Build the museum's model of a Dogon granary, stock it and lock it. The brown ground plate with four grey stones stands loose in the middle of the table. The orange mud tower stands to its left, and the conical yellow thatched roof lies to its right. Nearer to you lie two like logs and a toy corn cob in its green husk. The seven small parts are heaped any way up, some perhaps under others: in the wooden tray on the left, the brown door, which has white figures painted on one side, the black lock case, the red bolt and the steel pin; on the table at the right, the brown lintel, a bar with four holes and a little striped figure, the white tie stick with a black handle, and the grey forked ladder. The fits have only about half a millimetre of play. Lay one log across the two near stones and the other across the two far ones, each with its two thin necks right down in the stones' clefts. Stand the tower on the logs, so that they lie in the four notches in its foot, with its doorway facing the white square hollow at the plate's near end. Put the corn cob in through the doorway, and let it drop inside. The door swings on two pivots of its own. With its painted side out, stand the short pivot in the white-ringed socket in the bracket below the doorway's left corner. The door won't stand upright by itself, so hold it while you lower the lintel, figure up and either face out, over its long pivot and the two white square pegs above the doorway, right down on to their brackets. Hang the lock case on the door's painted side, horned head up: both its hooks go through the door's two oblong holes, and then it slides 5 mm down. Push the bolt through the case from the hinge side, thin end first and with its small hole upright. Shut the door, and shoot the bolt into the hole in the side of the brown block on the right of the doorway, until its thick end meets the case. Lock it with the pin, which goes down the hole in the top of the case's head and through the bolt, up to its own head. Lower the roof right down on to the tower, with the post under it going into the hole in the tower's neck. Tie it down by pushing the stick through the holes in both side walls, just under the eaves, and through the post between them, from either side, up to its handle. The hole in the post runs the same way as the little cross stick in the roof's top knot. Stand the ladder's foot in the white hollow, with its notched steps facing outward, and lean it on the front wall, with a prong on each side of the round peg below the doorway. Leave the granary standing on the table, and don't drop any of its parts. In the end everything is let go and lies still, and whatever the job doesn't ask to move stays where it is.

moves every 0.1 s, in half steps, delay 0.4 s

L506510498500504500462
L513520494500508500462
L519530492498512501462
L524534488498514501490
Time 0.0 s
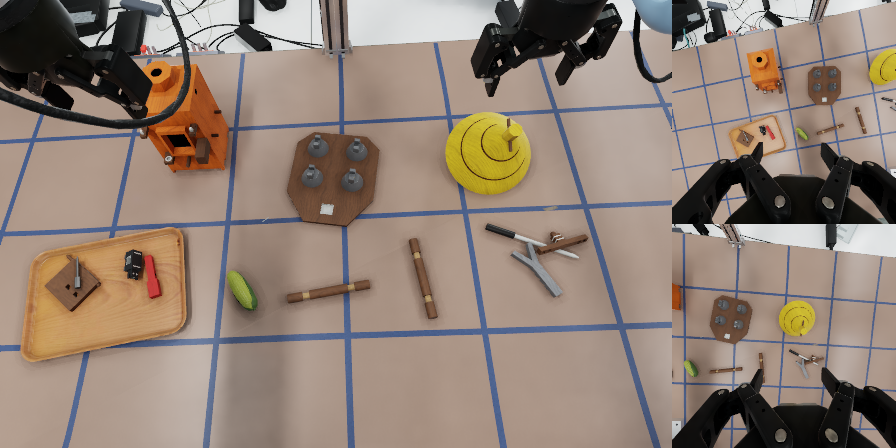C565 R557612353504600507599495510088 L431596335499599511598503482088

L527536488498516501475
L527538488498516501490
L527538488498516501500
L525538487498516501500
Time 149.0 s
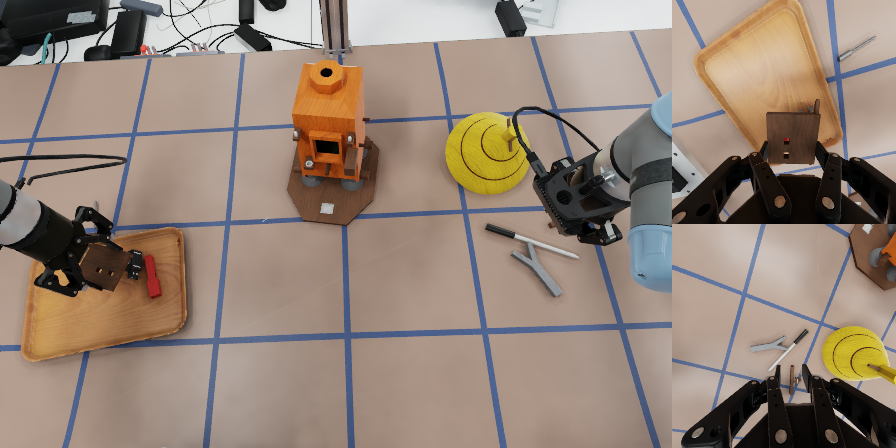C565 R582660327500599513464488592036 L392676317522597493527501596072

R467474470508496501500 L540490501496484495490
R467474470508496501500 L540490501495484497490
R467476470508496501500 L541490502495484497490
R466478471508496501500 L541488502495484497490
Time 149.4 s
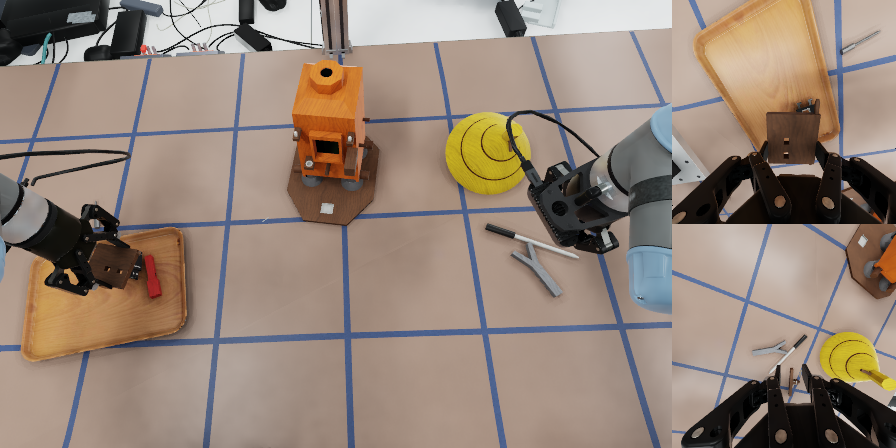C565 R578656324500599517462485591036 L397675317524597494521501598072

R466478471508496501500 L539488504496484498490
R464478470508496501500 L538486502497484497490
R464478470508496501500 L538486502497484497490
R464478470508496501500 L538486502496484495490
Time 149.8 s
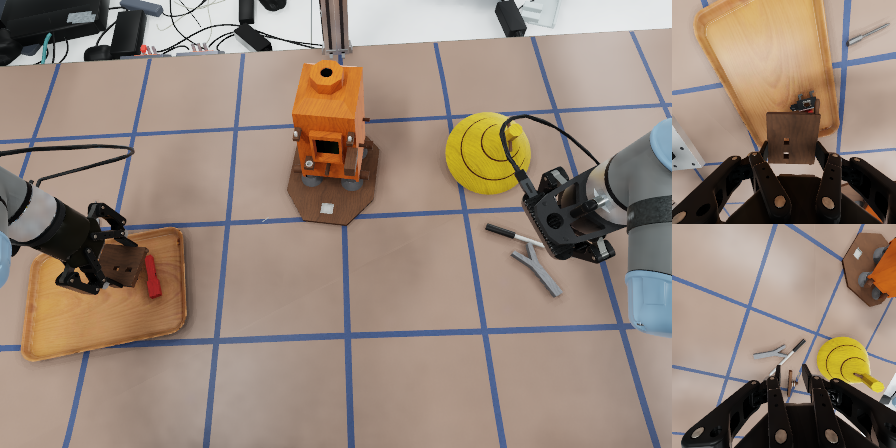C565 R574653321499598520461481590036 L402674317526596494514503599072

R464480470510496502500 L540488501495484497490
R464480470510496502500 L540490501495484497490
R463480471510496502500 L538488502495484497490
R463480474510494502500 L538488502495486497490
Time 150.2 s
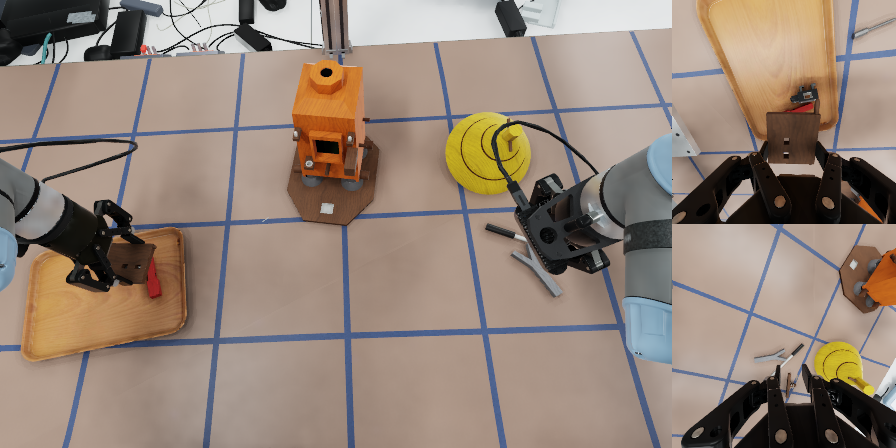C565 R570651317499597523460478589036 L406672318527596494507504600072

R460482474513494503500 L538488502495486497490
R460482474513494503500 L538486502495486497490
R460482474513494503500 L537486503495484497490
R460482474513494503500 L537486503495484497490
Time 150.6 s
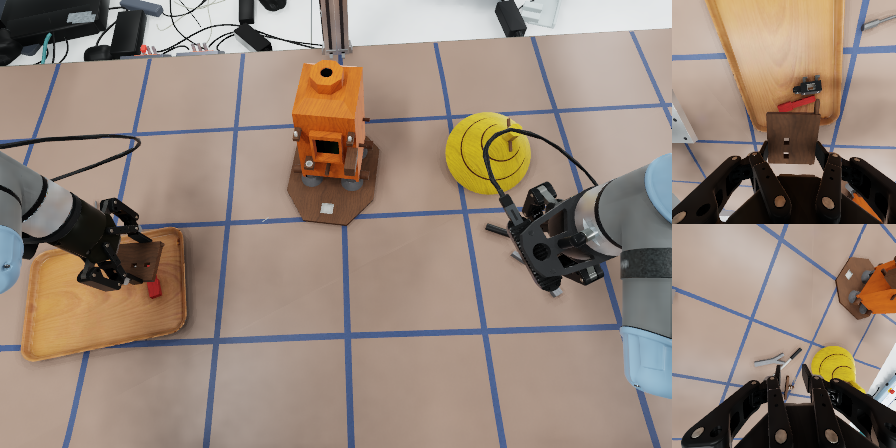C565 R566648313498596527458475587036 L410671318529596494501506600072

R460482474511494504500 L537486503495484497490
R461484475511494504500 L538488502495484497490
R458484478511494504500 L538488502495486497490
R456484479514492504500 L538488502495486497490
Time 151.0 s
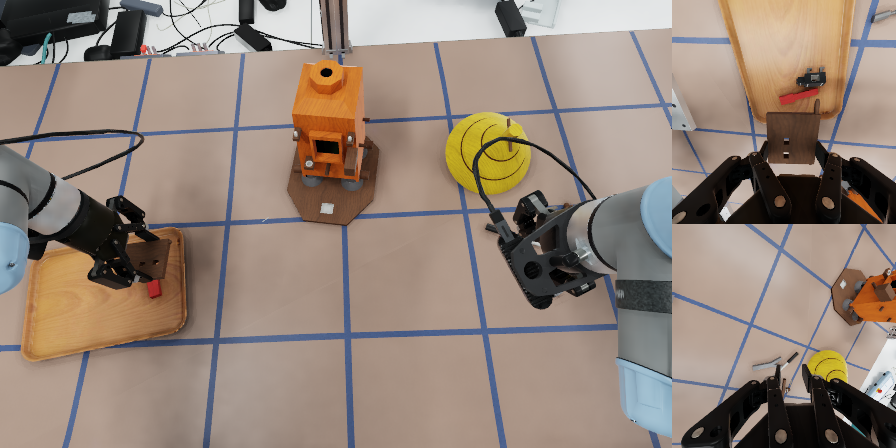C565 R561646310496595531456470585036 L415670318531595494495508600072

R456484482514492504500 L538486502495486497490
R455484483514492504500 L537486503495484497490
R455484483514492504500 L537486503495484497490
R453484484512492505500 L537486503495484497490
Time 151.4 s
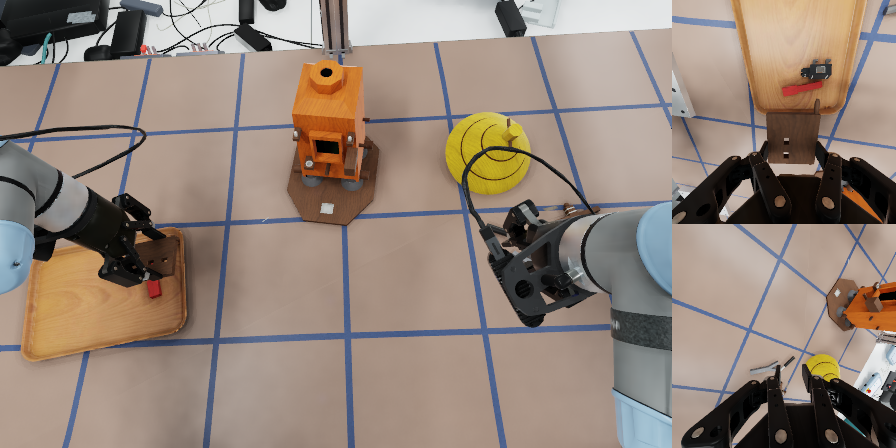C565 R557644307494593536455466582036 L419668318532594494488511599072

R453484484514492507500 L538486502495486497490
R455484483514492507500 L537486500495486497490
R453484487514492507500 L537486500492486496490
R453484490514492507500 L535488502492486496490
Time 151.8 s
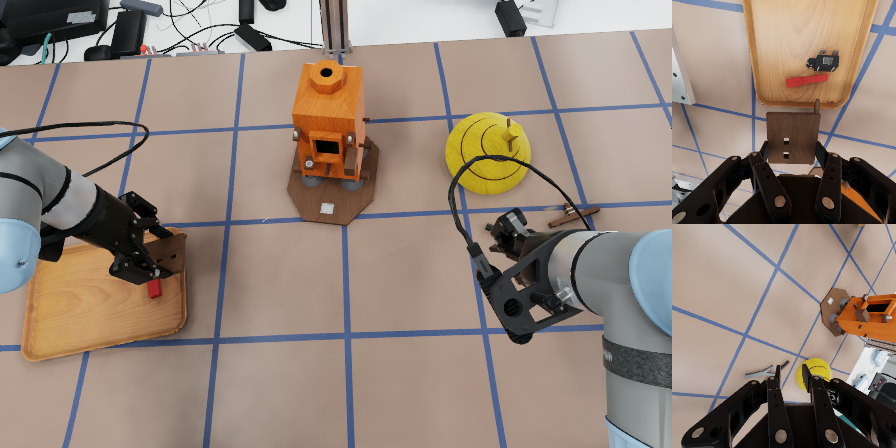C565 R551643305491591540453460579036 L423667318534594494482513598072

R452484493514490507500 L537488503492486496490
R451484494514490507500 L537488503492486496490
R452484496514490507500 L538488502492484496490
R451484497512490505500 L538488502492484496490
